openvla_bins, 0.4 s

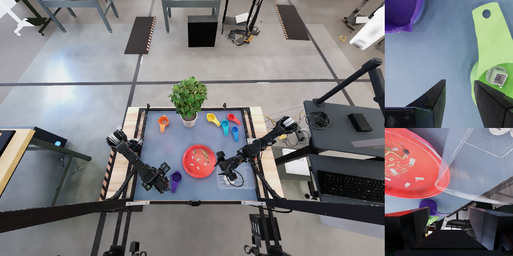R 165 272 873, -64 56 53, 42 83 -37, 52. L -222 323 894, -2 38 93, -70 66 -28, 26. Camera 1035, 0 -43 -90

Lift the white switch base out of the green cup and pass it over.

115 121 129 102 128 151 165 114 134 126 129 127 137 83
